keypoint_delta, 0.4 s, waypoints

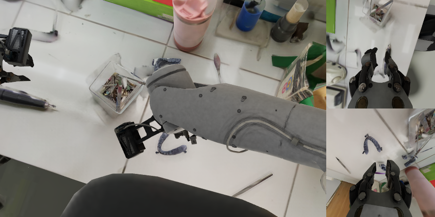R 16 901 151, -3 100 2, -42 -3 91, 28. L -302 855 249, 57 82 -7, -12 0 -99, 20. Camera 1004, 0 98 19, 100 0 0

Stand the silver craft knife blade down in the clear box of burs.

R641556441518500506507499510 L500500500499500495500500504
